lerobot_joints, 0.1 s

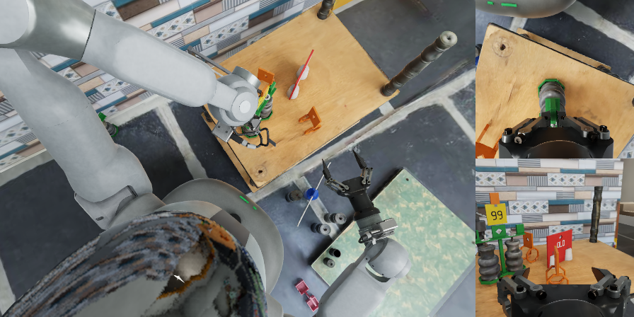R joints -64 63 39 115 19 -26 -58, 458 -100 499, 52 84 -17, 85 -53 -1, 97. L joints 81 61 -56 -132 -11 -10 44, 358 170 512, 26 4 -96, -14 99 0, 8. Camera 128 8 1257, 16 14 -98, 67 -75 0
{"right_j1.pos": -64.3, "right_j2.pos": 63.0, "right_j3.pos": 38.7, "right_j4.pos": 114.9, "right_j5.pos": 19.3, "right_j6.pos": -26.1, "right_j7.pos": -58.0, "right_grip.pos": 100, "left_j1.pos": 81.2, "left_j2.pos": 61.1, "left_j3.pos": -55.8, "left_j4.pos": -131.6, "left_j5.pos": -11.2, "left_j6.pos": -10.1, "left_j7.pos": 44.3, "left_grip.pos": 8}

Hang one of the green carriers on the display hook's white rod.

{"right_j1.pos": -64.3, "right_j2.pos": 63.0, "right_j3.pos": 38.7, "right_j4.pos": 114.9, "right_j5.pos": 19.3, "right_j6.pos": -26.1, "right_j7.pos": -58.0, "right_grip.pos": 100, "left_j1.pos": 79.5, "left_j2.pos": 59.5, "left_j3.pos": -54.2, "left_j4.pos": -132.1, "left_j5.pos": -10.0, "left_j6.pos": -11.4, "left_j7.pos": 44.4, "left_grip.pos": 0}
